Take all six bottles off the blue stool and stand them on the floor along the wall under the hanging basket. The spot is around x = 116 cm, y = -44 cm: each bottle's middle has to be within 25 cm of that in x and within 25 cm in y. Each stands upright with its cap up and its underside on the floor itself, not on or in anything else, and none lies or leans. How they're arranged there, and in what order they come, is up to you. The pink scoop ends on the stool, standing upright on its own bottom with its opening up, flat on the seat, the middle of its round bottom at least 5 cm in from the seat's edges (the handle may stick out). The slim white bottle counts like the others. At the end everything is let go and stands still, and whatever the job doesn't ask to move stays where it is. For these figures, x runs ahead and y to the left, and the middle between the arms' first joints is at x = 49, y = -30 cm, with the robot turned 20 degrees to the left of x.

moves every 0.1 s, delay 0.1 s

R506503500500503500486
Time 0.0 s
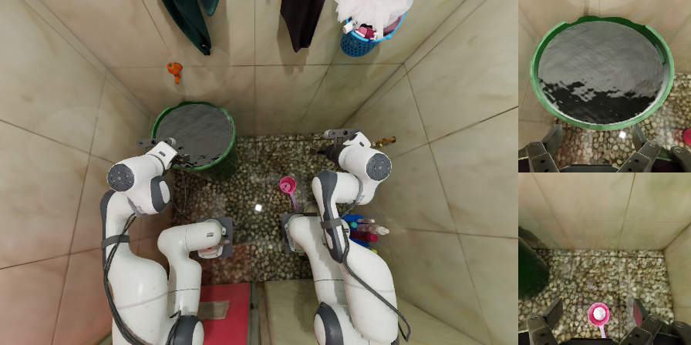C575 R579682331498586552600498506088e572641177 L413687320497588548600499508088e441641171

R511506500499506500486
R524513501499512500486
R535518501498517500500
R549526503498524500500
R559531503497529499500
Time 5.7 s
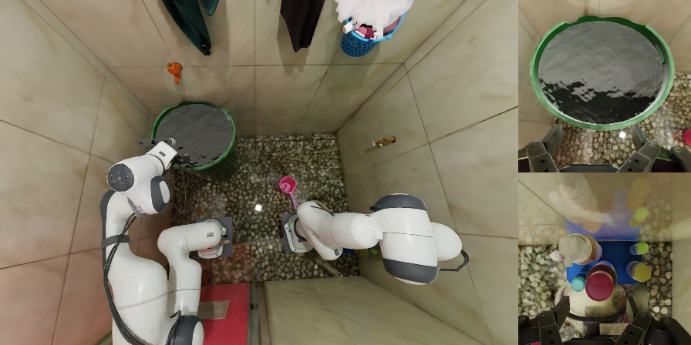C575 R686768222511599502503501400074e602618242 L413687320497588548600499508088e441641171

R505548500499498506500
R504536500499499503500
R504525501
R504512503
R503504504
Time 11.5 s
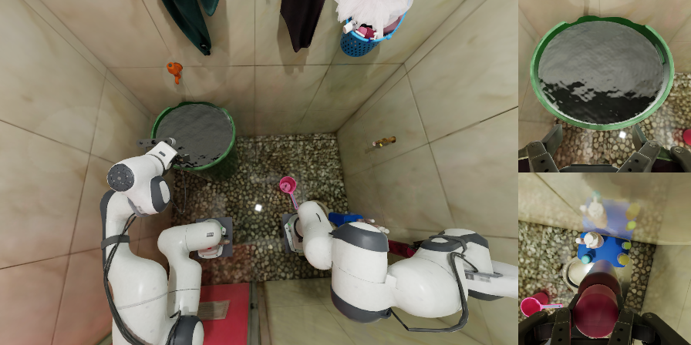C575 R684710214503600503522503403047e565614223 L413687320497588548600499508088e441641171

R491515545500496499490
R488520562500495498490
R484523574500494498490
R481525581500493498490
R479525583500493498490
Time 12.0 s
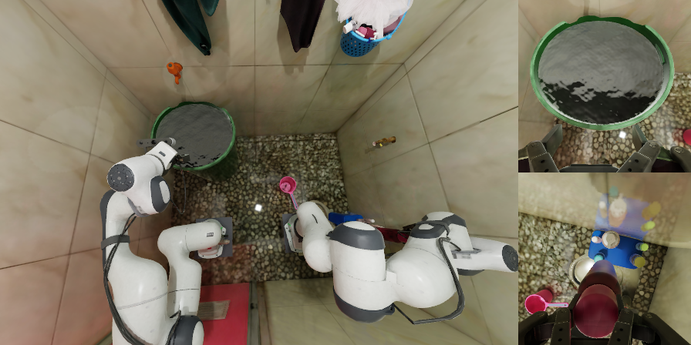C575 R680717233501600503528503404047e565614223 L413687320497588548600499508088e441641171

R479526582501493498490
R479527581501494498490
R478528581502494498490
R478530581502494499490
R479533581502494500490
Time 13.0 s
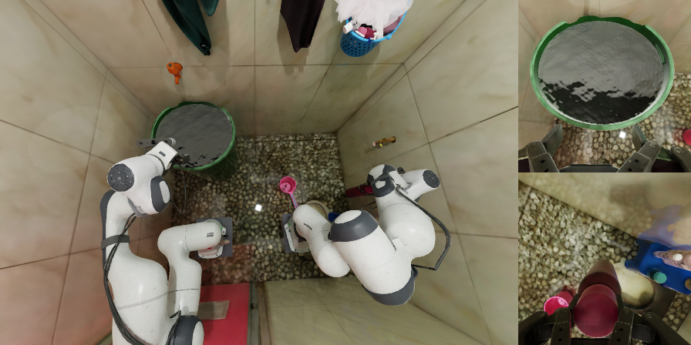C575 R663738294504600504548501412047e573612233 L413687320497588548600499508088e441641171

R482550575500496502490
R483550575499496502490
R483552575499496501490
R483554575499496501490
R482556575499496502490
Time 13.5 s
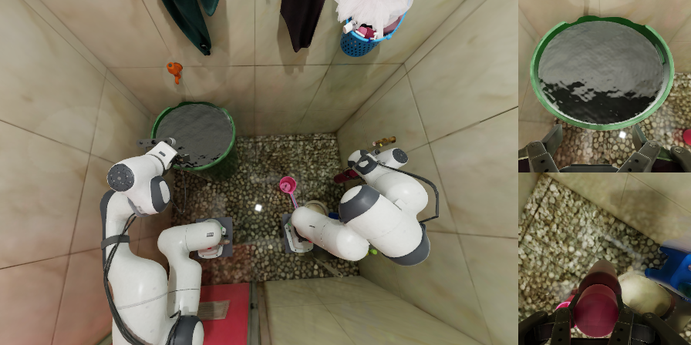C575 R652753322504600504557501418047e584614252 L413687320497588548600499508088e441641171

R481559574499496502490
R480561572500496502490
R479563571500496502490
R478564569500496502490
R477565568499496502490
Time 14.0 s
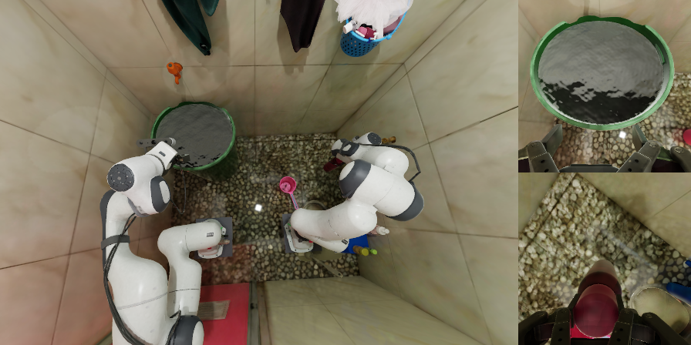C575 R642770349505600504564500424047e592623275 L413687320497588548600499508088e441641171

R476566568500496502490
R476567568500496502490
R476569567500496501490
R476569566499497501490
R476570566499497501490
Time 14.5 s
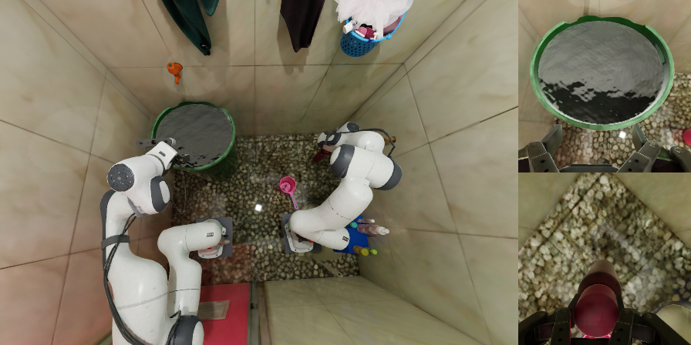C575 R632786371504600504571500429047e594637294 L413687320497588548600499508088e441641171

R476571565499496501490
R479575558499496501490
R483579551498497501490
R491583535498499502490
R497587523498500502490
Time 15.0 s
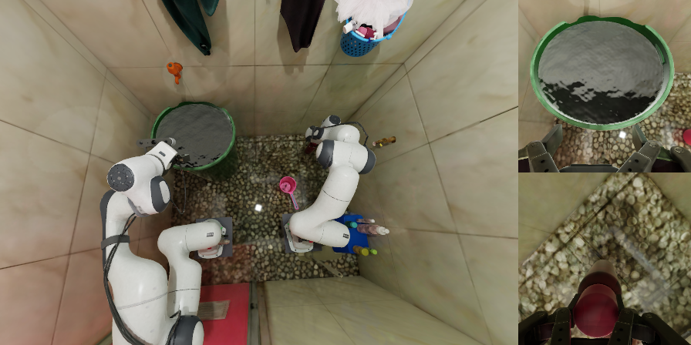C575 R619808398505600506577500436047e591661312 L413687320497588548600499508088e441641171

R503580510
R506573501498502502490
R507557497498502502490
R506544495498502502490
R506534494499503502490
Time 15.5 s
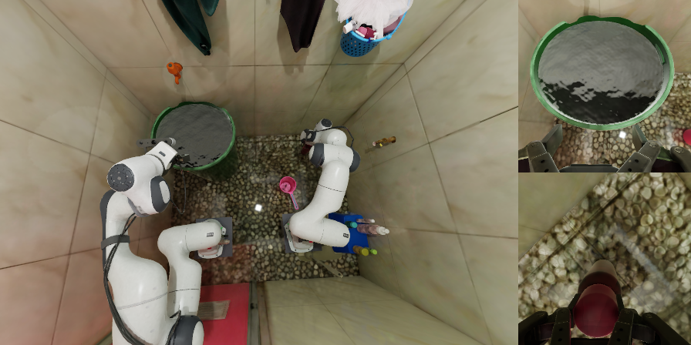C575 R617829403505600505578499437047e591681318 L413687320497588548600499508088e441641171

R506529492499503502490
R505524490498503502490
R505522488498503502490
R505520488498503502490
R505519487498503502490
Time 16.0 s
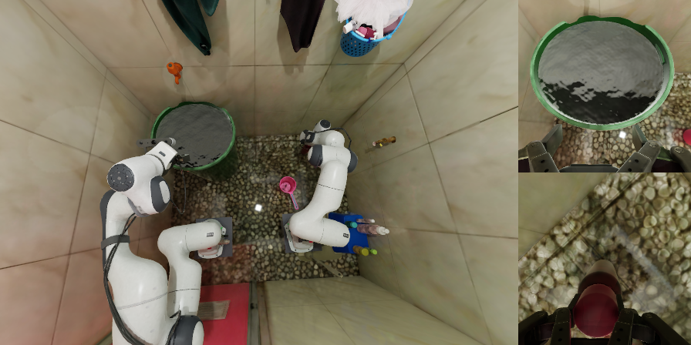C575 R618833405505600506578500437047e591686319 L413687320497588548600499508088e441641171

R505519486498503502490
R505519486498503502490
R504518487498503502490
R503513492
R501506497
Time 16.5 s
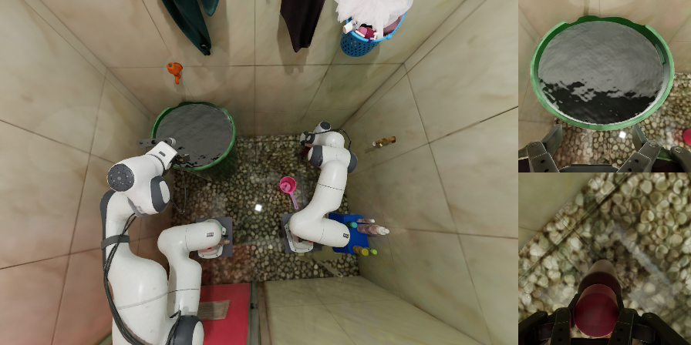C575 R619837402505600504577499436047e592688319 L413687320497588548600499508088e441641171

R498502499
R497502499
R497502499
R497502499
R497502499
R497502499
R497502499
R497502499
R498502499
R498502499
R498502499500500500523
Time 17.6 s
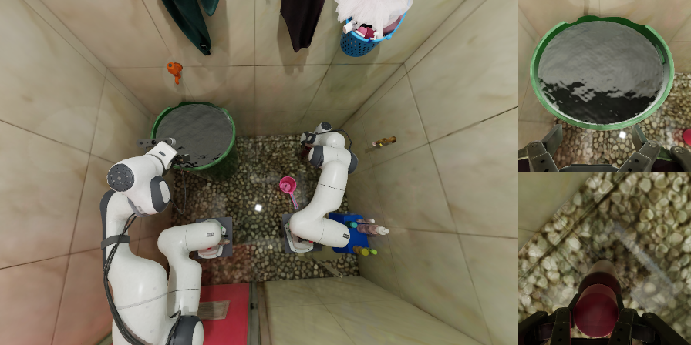C575 R620837402504600504576500435047e593689319 L413687320497588548600499508088e441641171

R498502499500500500523
R498502499500500500523
R499502499500500500518
R503491500500500500505
R505480501
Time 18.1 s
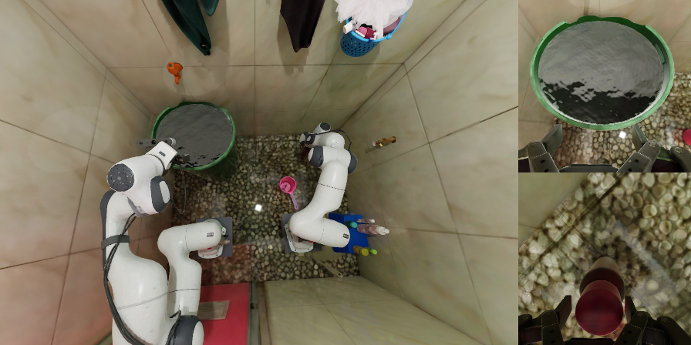C575 R618838401503600503576500435070e593689319 L413687320497588548600499508088e441641171

R505462501
R504445499
R505430489
R505422478
R509427458498500499500
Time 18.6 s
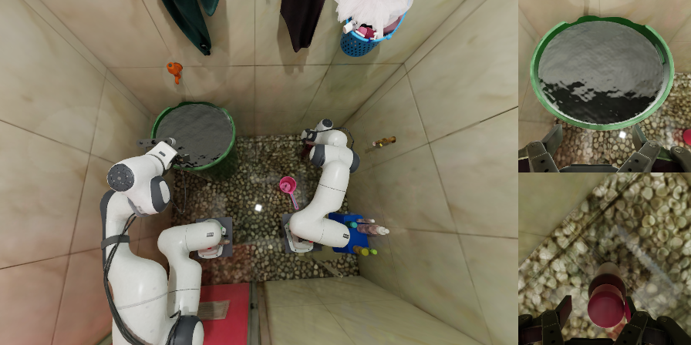C575 R619828405503600506576501435069e593682318 L413687320497588548600499508088e441641171

R514436442
R522449421499501498508
R528457409500500498508
R531462400501500498508
R531463397501500498500
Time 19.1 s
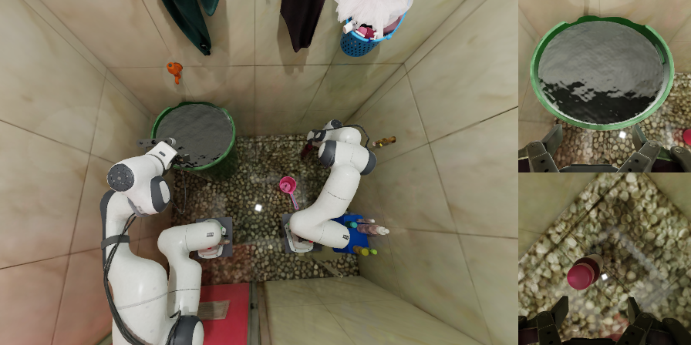C575 R626811389505600506574500433077e595660310 L413687320497588548600499508088e441641171

R530461397502501498500
R528459399502501497500
R527458401502502497500
R526457402502502497500
R526457404503504497500
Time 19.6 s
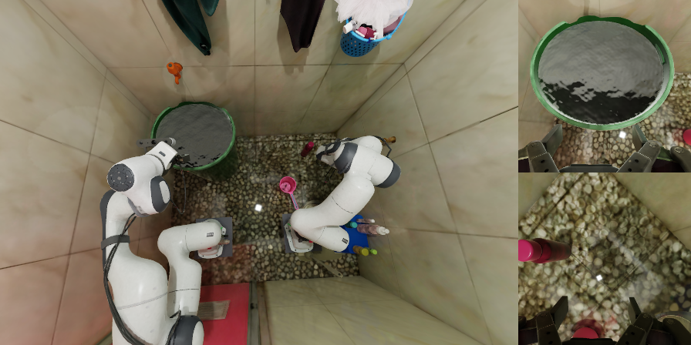C575 R639803357507599508572500430077e602644297 L413687320497588548600499508088e441641171

R526458405503505496500
R526458406503506496500
R524459408503507496500
R524458410504508495500
R523458411504509495500
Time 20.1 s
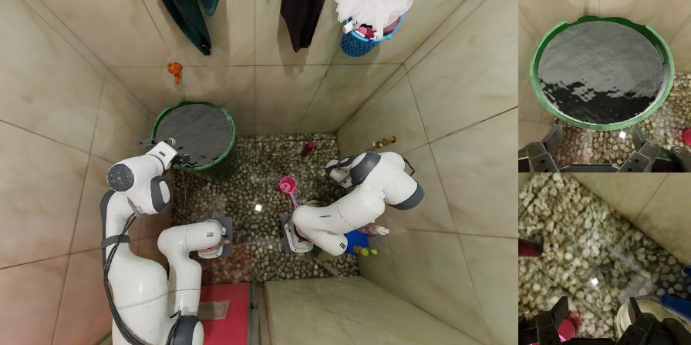C575 R653794326512599510564500423077e607632280 L413687320497588548600499508088e441641171

R522458413504510495500
R521458415504510494500
R521458418504511493500
R521459419504512493500
R520459421504514492500
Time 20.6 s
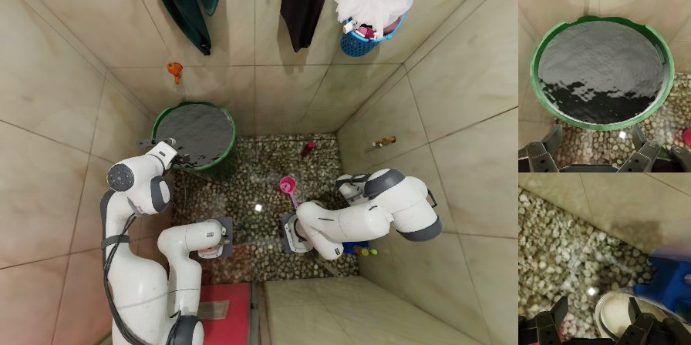C575 R666784296520597511550500413077e609624261 L413687320497588548600499508088e441641171

R520460422503515492500
R520460423503516491500
R519460426503518491500
R519461429503520491500
R519461430502521491500
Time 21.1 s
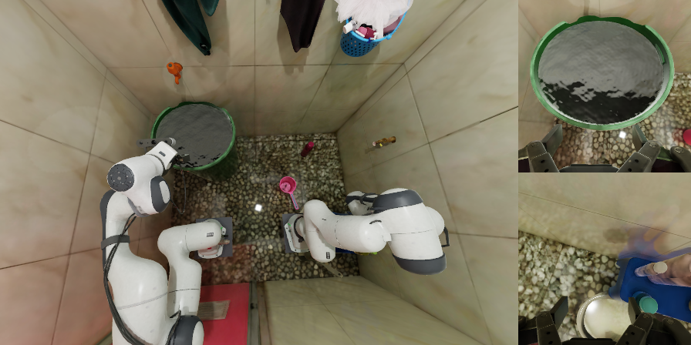C575 R679773267531595510530500405077e605619245 L413687320497588548600499508088e441641171

R520464433501521491500
R520467435501520491500
R520474440500518491500
R521482445500516492500
R518491459500511494500
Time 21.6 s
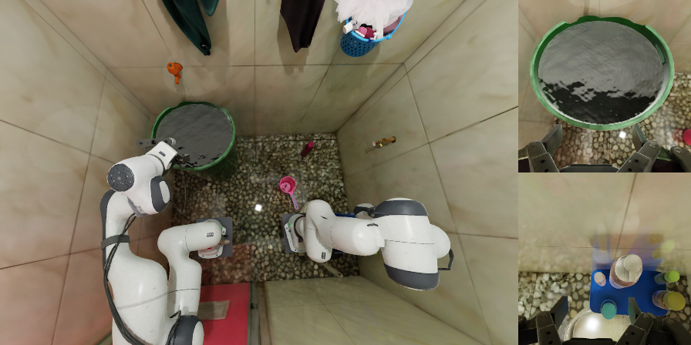C575 R690764242541591502504500400077e601617238 L413687320497588548600499508088e441641171

R515499471500505496500
R509503483500502498500
R505504490
R502503496
hold
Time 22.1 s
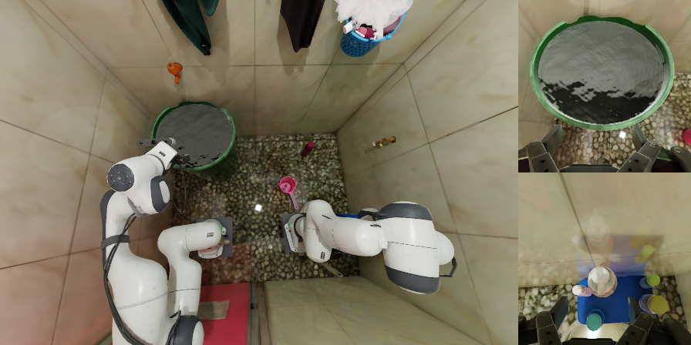C575 R694764233544590498496500400077e603618236 L413687320497588548600499508088e441641171

hold
R499498500
R498498500
R497499499
R497499499
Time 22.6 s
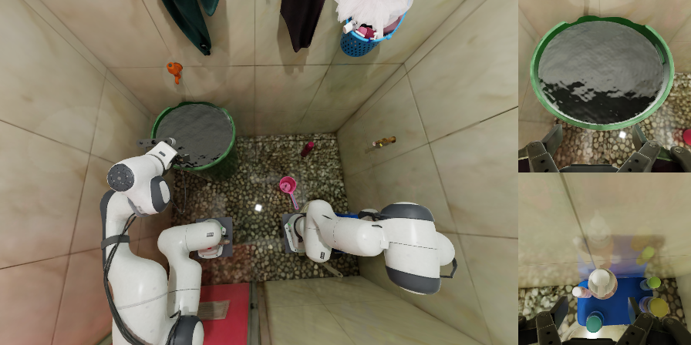C575 R695763233545589499497500400077e604619236 L413687320497588548600499508088e441641171

R496500500
R496500500
R497500500
R498499500
hold
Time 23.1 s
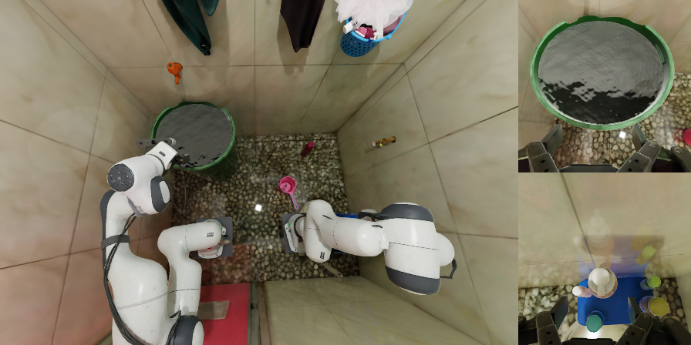C575 R694764233545589499497500400077e604619236 L413687320497588548600499508088e441641171

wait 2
R504506499
R508514499
R516530499
R524546500
R530554500
R533557499
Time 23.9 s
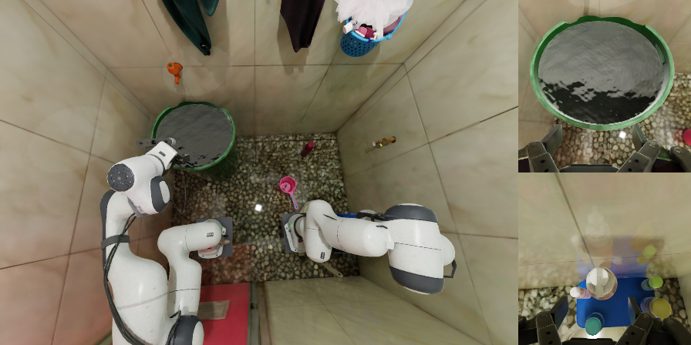C575 R696769233546589500497501400077e610622235 L413687320497588548600499508088e441641171

R530550499
R526540498
R520525498
R515513498
R511506499
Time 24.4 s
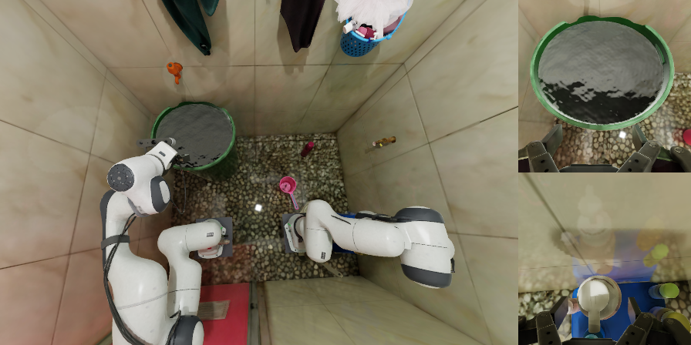C575 R702783233545589500497502400077e626633234 L413687320497588548600499508088e441641171

R508503499
R506503499
R505503500
R503504500498499500460
R502504499499500500460
